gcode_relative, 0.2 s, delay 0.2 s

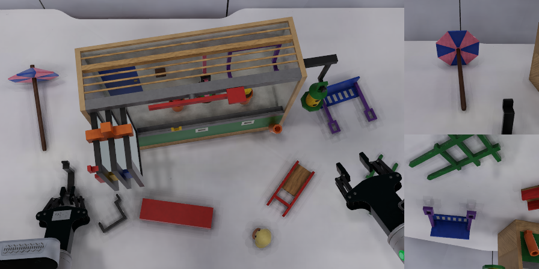R 321 -242 142, 82 28 -50, -38 92 -11, 34. L 306 257 18, 87 4 -50, 5 -100 0, 11. Camera 156 4 868, 30 0 -96, -1 -100 0

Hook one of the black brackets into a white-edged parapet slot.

T1 G91 G1 X0.0 Y0.0 Z0.0 A0.0 B0.0 C0.0 S34.6
T2 G91 G1 X0.1 Y-0.3 Z15.9 A0.0 B0.0 C0.0 S0.0
